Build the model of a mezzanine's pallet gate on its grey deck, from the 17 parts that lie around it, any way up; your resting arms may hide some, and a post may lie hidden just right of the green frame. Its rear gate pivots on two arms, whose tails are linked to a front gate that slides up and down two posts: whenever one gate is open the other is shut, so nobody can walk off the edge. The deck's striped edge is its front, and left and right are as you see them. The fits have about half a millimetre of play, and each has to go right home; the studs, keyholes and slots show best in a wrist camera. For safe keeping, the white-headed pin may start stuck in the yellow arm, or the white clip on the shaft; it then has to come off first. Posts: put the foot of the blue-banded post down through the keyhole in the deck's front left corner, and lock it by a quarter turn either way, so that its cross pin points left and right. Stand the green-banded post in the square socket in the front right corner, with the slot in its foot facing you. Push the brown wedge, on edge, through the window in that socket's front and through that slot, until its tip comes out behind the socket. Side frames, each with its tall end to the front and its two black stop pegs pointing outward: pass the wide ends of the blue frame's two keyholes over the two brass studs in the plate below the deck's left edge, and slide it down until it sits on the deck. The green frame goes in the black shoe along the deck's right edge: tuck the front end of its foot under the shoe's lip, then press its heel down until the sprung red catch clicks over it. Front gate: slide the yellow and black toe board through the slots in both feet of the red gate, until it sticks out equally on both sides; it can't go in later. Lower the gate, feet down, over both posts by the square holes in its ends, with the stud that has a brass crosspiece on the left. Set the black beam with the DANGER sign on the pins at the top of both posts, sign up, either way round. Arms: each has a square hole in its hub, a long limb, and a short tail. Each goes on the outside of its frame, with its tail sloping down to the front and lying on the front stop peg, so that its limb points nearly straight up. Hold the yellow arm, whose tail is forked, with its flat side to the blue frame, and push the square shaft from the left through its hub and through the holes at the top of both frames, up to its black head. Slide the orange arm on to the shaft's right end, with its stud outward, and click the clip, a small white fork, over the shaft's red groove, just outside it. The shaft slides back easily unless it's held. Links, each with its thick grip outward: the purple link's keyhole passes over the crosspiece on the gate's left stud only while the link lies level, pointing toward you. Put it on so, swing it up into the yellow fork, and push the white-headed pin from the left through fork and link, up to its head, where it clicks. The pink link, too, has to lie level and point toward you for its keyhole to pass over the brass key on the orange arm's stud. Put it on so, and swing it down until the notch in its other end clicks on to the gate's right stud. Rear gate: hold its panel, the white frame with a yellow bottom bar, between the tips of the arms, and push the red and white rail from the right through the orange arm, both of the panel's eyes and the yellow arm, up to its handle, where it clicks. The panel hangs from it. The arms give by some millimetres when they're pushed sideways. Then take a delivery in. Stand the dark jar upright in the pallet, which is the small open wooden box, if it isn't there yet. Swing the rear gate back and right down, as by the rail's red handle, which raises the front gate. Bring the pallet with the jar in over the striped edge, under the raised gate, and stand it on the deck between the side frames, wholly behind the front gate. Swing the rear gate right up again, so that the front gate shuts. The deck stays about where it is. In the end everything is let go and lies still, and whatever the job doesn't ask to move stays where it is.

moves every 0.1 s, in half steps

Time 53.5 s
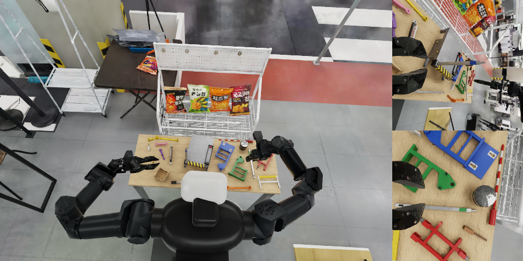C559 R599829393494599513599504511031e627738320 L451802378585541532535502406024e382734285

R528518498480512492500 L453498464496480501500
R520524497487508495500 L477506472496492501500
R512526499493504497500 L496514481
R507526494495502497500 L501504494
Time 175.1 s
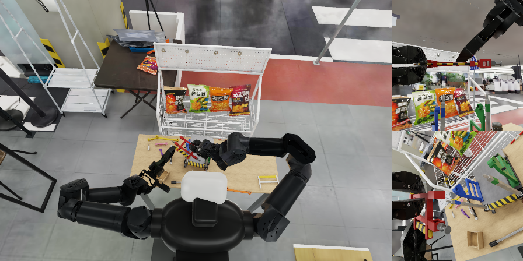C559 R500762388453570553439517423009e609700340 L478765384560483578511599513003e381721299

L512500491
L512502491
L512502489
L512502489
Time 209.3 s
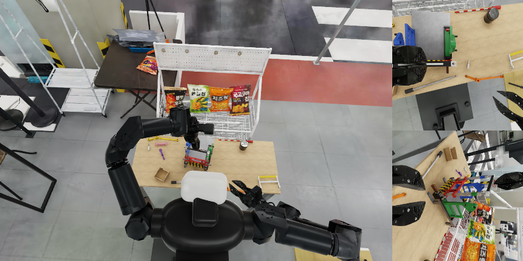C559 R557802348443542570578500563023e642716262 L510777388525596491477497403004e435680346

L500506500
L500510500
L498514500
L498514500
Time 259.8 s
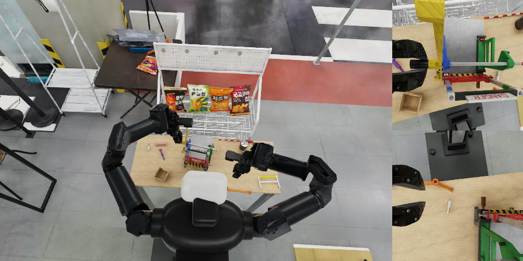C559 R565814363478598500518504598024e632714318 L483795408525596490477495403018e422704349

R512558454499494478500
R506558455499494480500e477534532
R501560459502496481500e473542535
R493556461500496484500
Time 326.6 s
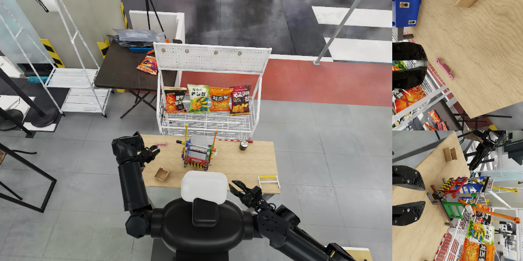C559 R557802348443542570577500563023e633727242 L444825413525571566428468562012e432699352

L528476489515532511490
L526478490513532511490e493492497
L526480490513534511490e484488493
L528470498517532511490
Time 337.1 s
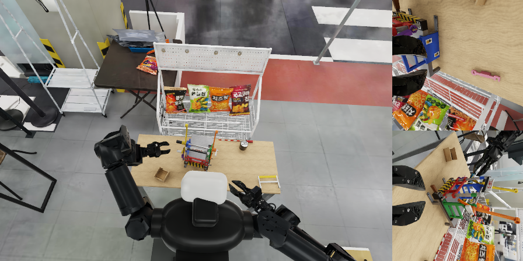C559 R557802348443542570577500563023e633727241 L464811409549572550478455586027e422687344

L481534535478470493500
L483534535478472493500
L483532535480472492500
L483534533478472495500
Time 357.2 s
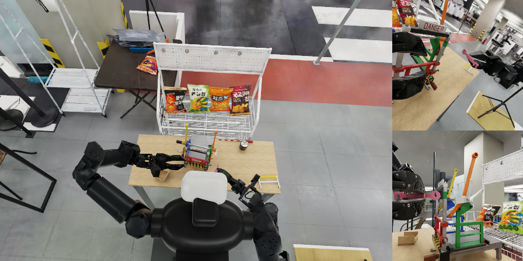C559 R538793365426495567497600505011e591779245 L491794373590542514475575439034e396705329

R571488488478494474490 L444514498470478495500e472522467
R571490488478496474490 L445512500472478492500
R571490486478496474490 L445512500472478492500
R571490486478494474490e595426503 L445514500472478492500
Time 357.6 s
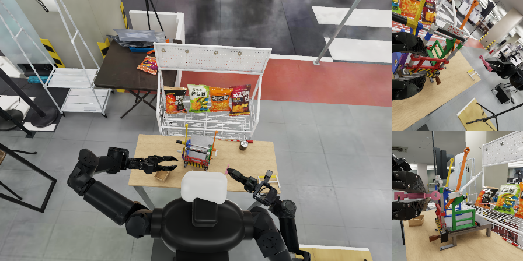C559 R554790362424521562516598486011e609769245 L479796373590540520491559420034e391708322

R571490486478494474490e596418509 L447514500472478492500
R541498493486496483490 L445514500472478492500
R514502497494500493490 L444514498470478493500
R499502496 L444514498470478493500
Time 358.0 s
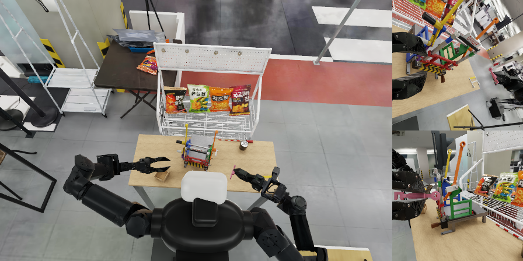C559 R561789361426533558526594479011e620760246 L468798374588539525508541409034e388710317

L447510500472478492500e479506462
L447510500472478494500e478506458
L447508500472476492500
L455506500475480491500
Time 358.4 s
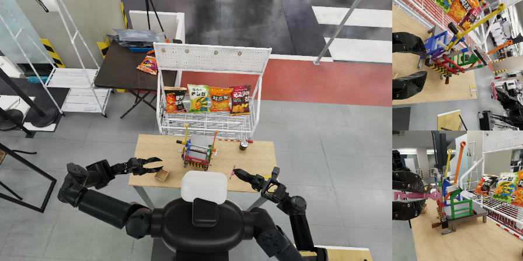C559 R561789361426534558526594478011e620760246 L457800374586540531525521405034e384711310

L461508499480484494500
L469508499483488496500
L484502500489492496500
L487502499491494498500
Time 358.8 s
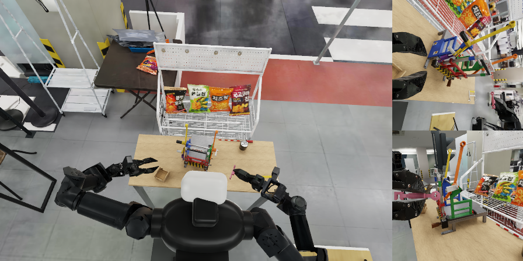C559 R561789361426534558526594478011e620759246 L452801374585541534533511406034e383710307

L485502497491494498500
L484504500491494498500
L487504499491494498500
L487504499491494498500e494502483
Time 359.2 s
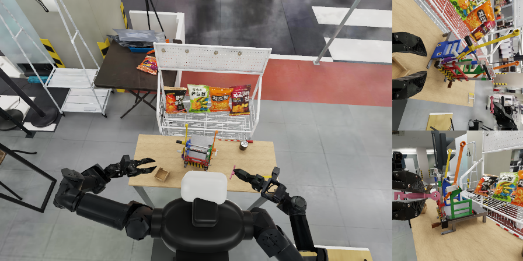C559 R561789361426534558526594478011e620759246 L448802374584542536537504407034e382710305

L487502497491494496500e494502483
L490500500493494497500
L496500499
hold
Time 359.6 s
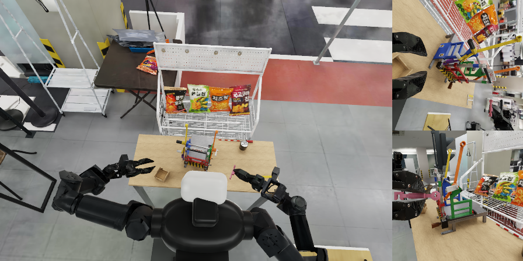C559 R561789361426534558526594478011e620759246 L446802374583542537540501408034e382710303

hold
hold
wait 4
Re519478502
Re538454504
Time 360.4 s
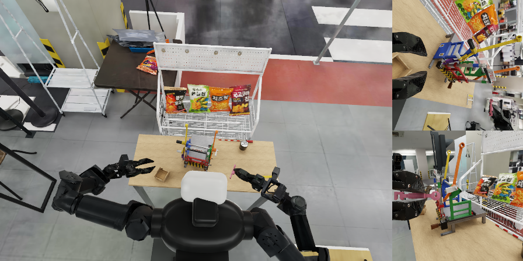C559 R561789361426533559525595479011e622757246 L447802374583542537540500408034e382710303

R499506496e545442508
R499506494e543440511
R499506494e540440515
R499506494e539440518
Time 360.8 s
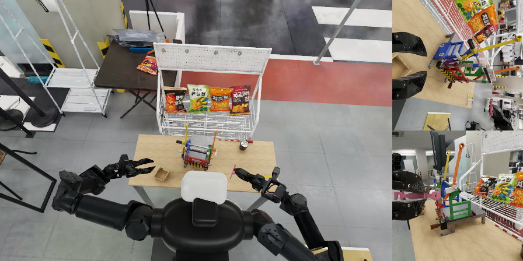C559 R561789362426533559525595479011e631744248 L447802374583542536540500408034e382710303

R499506494e536438523
R497506495e532438525
R497506495e531440530
R497506495e528440533
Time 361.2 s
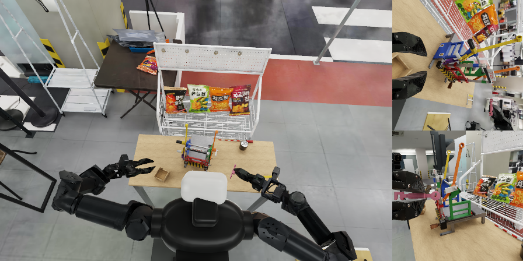C559 R561789362426533559525594479011e637734252 L447802374583542536540500408034e382710303

R499506494e525440535
R499506494e521440538
R497506495e518440543
R496506493e517442545
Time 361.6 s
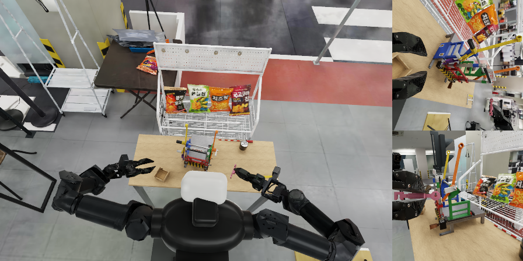C559 R562789362426533559525594479011e641720261 L447802374583542536540500408034e382710303

R496506491e513444546
R496506493e509446549
R494506493e506448554
R494508493e503450557
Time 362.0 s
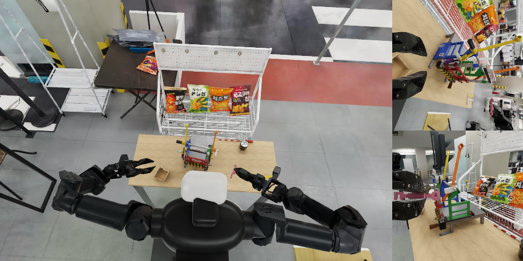C559 R562788362426533559525594479011e643709270 L447802374583542536540500408034e382710303

R494508491e499452558
R494508491e495454559
R496508491e493456559
R496508491e490458562
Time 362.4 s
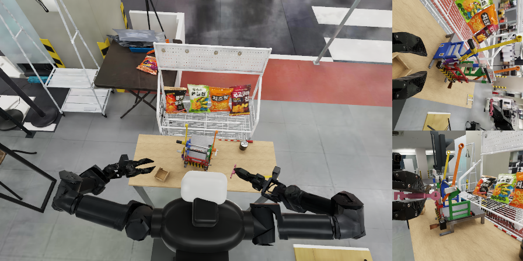C559 R561788362426533559525594479011e642700281 L447802374583542536540500408034e382710303

R496508493e490470547
R496508493
R497504495
hold
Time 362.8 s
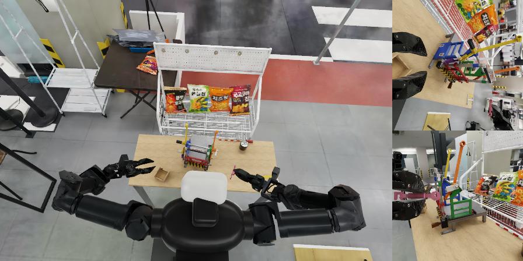C559 R561789361426534558526594478011e641698286 L447802374583542536540500408034e382710303

hold
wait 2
R482514519506494509490
R463530535512490516490
R471532533509494514490
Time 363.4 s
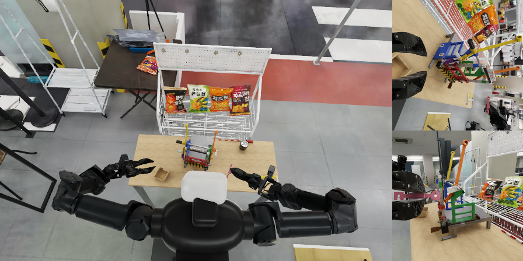C559 R556793364421526556520597484011e643711286 L447802374583542536540500408034e382710303

R472530537509494514491
R462536541512490518490
R470530540510494516490
R475526543509496514490
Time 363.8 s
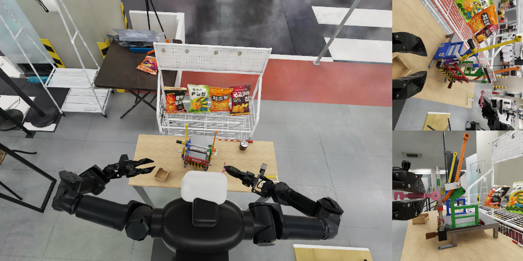C559 R549799370416514552511599490011e641733284 L447802374583542536540500408034e382710303

R471526542511494514490
R472526539509494514490
R485516526506496509490
R484510520
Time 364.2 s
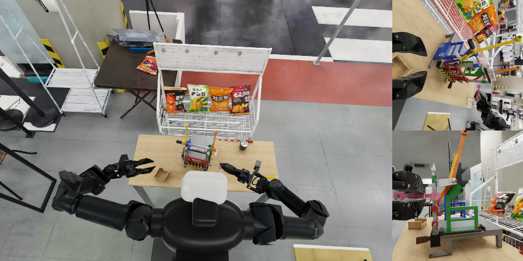C559 R544804376413504549503600497011e634751286 L447802374583542536540500408034e382710303

R479508515503498503490
R476506510
R482506510
R483504508500498502490
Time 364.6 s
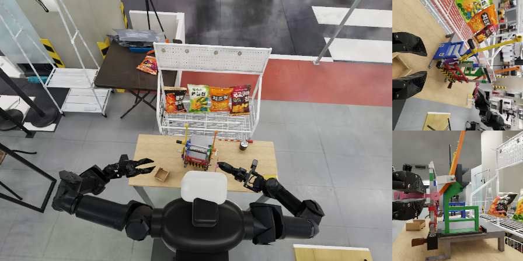C559 R540805378412502548501600498011e631755288 L447802374583542536540500408034e382710303

R485504507503498503490
R485504507
R485506507
R487504505500498502490
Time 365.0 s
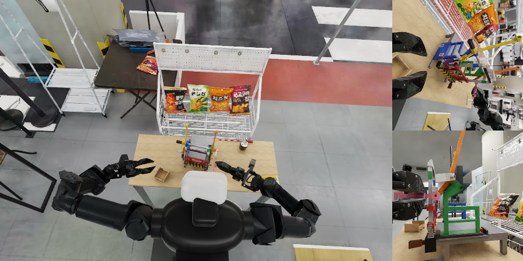C559 R537805380412500548499600499011e630758289 L447802374583542536540500408034e382710303

R493502504
R497502503
hold
hold
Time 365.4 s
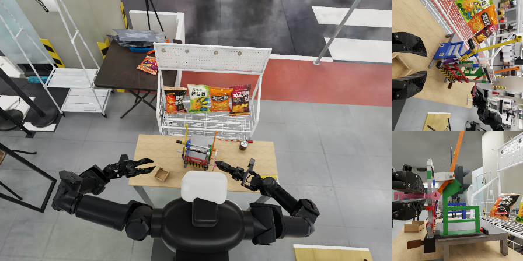C559 R537806380412499547499600499011e629759290 L447802374583542536540500408034e382710303

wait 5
R493502497
R489504496502500498490
R485504495
R488502494
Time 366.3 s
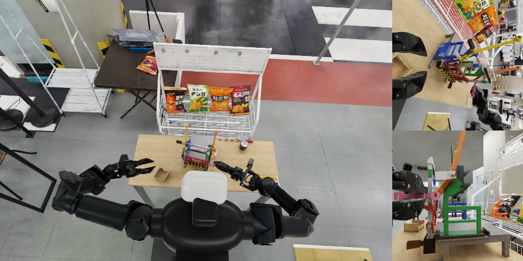C559 R535806380412499547500600500011e628760290 L447802374583542536540500408034e382710303

R495502495
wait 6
R500502500
R498502500
R496502501
R494500501
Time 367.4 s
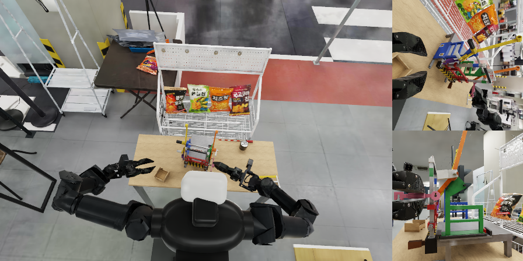C559 R534807379412500547500600500011e628760290 L447802374583542536540500408034e382710303

R494500501
R494498501
R490498502
R488498503
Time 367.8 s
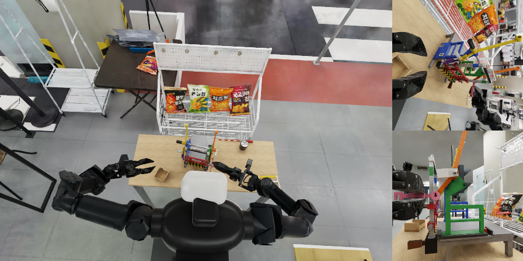C559 R533807380412500547500600500011e628761290 L447802374583542536540500408034e382710303

R486498503
R487496505
R491496504
R500500500
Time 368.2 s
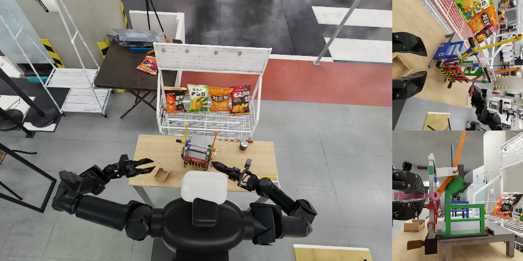C559 R532807380412500547500600500011e627761290 L447802374583542536540500408034e382710303

R500500500
hold
hold
hold
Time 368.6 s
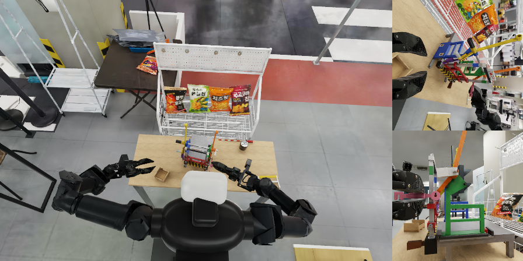C559 R532807380412500547500600500011e627761290 L447802374583542536540500408034e382710303

R494498501
R490498502
R500500500
R500500500
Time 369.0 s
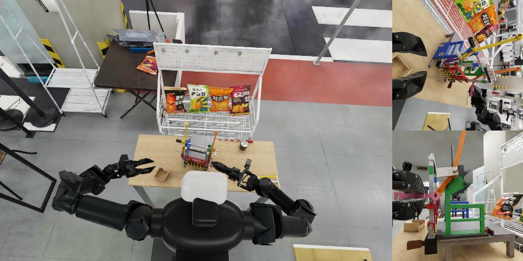C559 R532807380412500547500600500011e627761290 L447802374583542536540500408034e382710303

R502500500
hold
R506500499
R510500498
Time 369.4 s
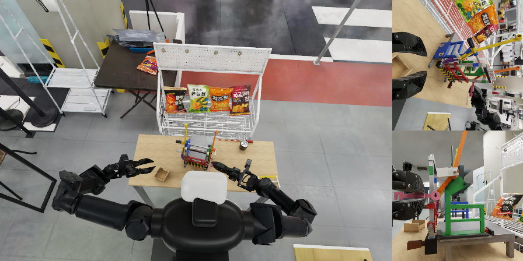C559 R532807380412499547499600500011e627761290 L447802374583542536540500408034e382710303

R508498498502502502490
R504494499503506505490
R500496498
hold
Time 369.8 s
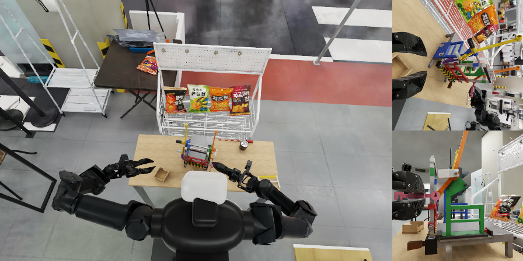C559 R532807379413497549498600501011e627761289 L447802374583542536540500408034e382710303

R498496502
R497498503
R495498503
R495498503
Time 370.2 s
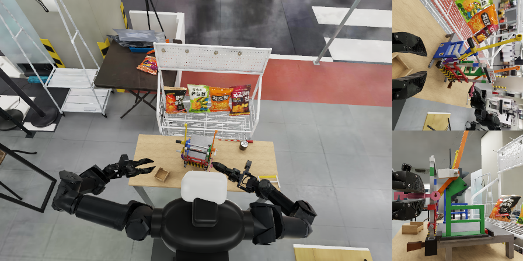C559 R532807379413497549497600501011e627762289 L447802374583542536540500408034e382710303

R493498504
R491496504
R486496503
R484494504
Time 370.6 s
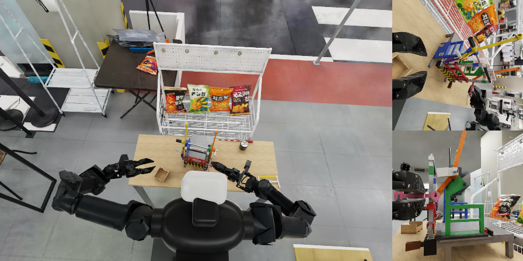C559 R531807380413497550498600501011e626762289 L447802374583542536540500408034e382710303

R500500500
R500500500
hold
hold
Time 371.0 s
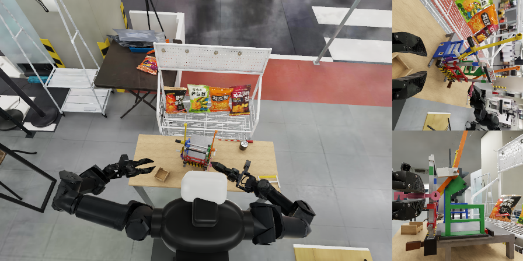C559 R531807380413497549497600501011e626763289 L447802374583542536540500408034e382710303

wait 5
R504500499
R508500498
R506494501498500498490
R505492505
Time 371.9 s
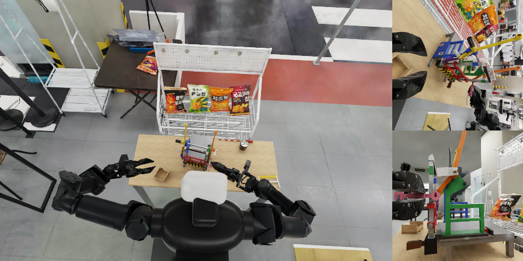C559 R531807380413498549498600500011e626762289 L447802374583542536540500408034e382710303

R505492503
R505494503
R503496503
R501496504
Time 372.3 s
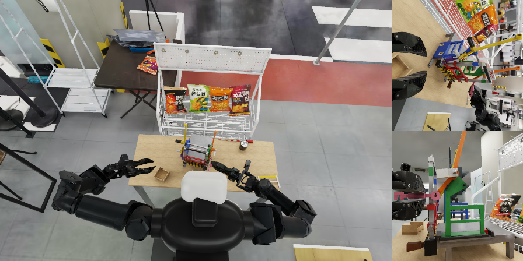C559 R531807380413498549498600500011e627762289 L447802374583542536540500408034e382710303

R499498504
R497496505
R493498506
R491498506
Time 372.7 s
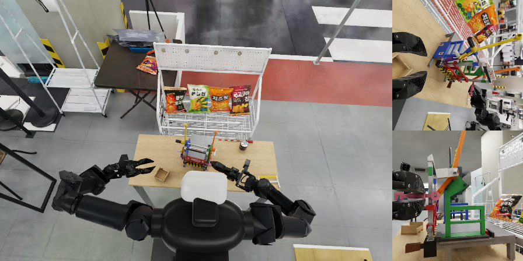C559 R530806380413498549498600500011e626762290 L447802374583542536540500408034e382710303

R491498504
R493498504
R497498503
hold
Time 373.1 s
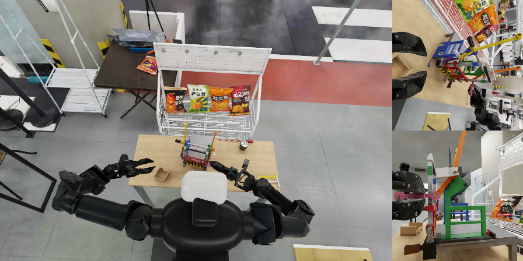C559 R528806381413498549498600500011e625763290 L447802374583542536540500408034e382710303

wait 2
R500502502513502495490
R501504504527502492490
R501506504531502493490
R501506504531500493490
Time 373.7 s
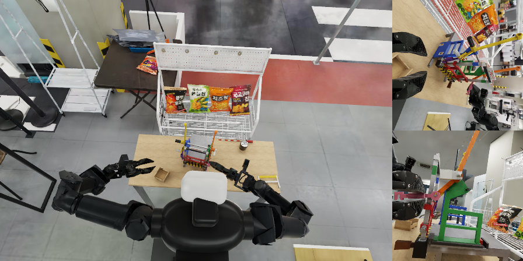C559 R528808381413494549504598519011e624765290 L447802374583542536540500408034e382710303

R501506504531500493490
R503506505531502491490
R503506503531502491490
R503506503531502493490
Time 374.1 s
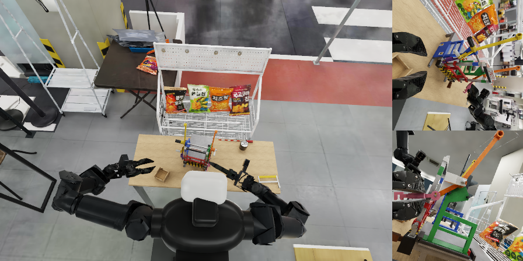C559 R528809381412489547510592539011e622767290 L447802374583542536540500408034e382710303

R503506503529502493490
R503508503529502493490
R503508503531500491490
R503506505528498489490
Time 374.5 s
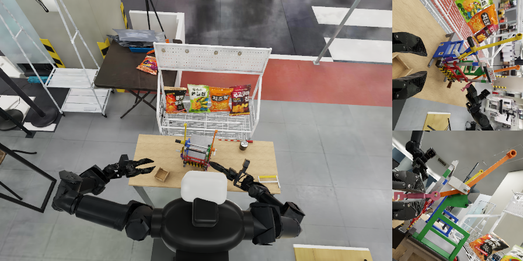C559 R528810382411484543516578561011e618771291 L447802374583542536540500408034e382710303

R506504507528498489490
R504504507528500489490
R504506507528500489490
R504504507528498489490
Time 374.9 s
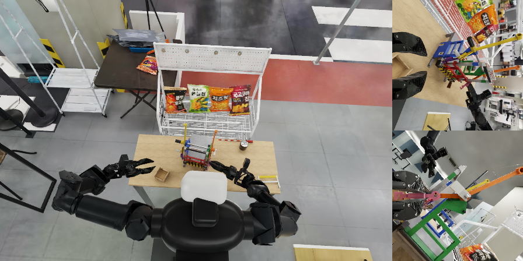C559 R529811383409482539520562576011e614773293 L447802374583542536540500408034e382710303

R504504507528498489490
R504504507528498489490
R504504507529498491490
R504504507528500489490
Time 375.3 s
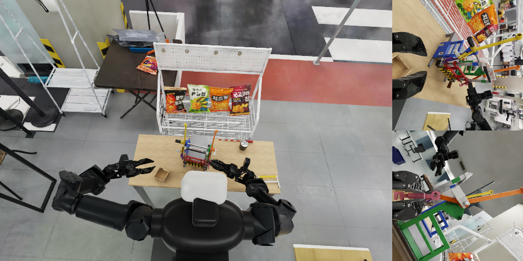C559 R529812384408482533523543587011e611776296 L447802374583542536540500408034e382710303

R503504505517500494490
hold
hold
hold
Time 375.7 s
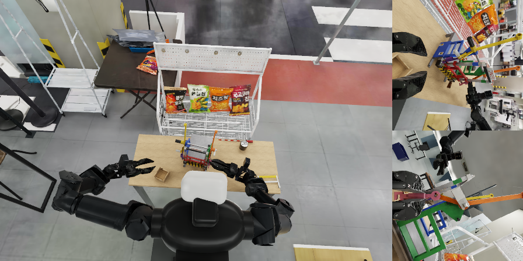C559 R530812384407482532524538589011e609776297 L447802374583542536540500408034e382710303

hold
R500500502506500501490
R501500504512502499490
R503500505512502497490
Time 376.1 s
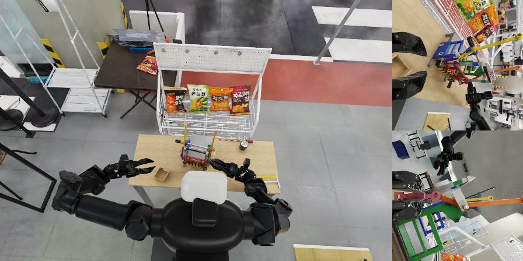C559 R530812385407480532524533591011e607777298 L447802374583542536540500408034e382710303

R503500505512500497490
R503500505512500497490
R503502505512500497490
R503500505512500497490
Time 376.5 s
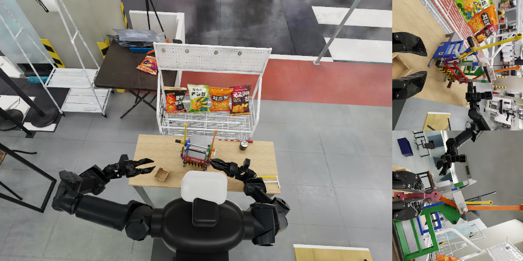C559 R530812385407479529524526594011e604778299 L447802374583542536540500408034e382710303

R503500505512500497490
R503500505514500497490
R504502507514500497490
R503502505506502499490
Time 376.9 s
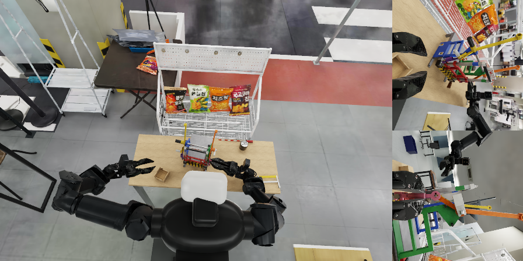C559 R530813386406479527524516596011e601780302 L447802374583542536540500408034e382710303

R503500503
hold
hold
hold
R502500502500500500515
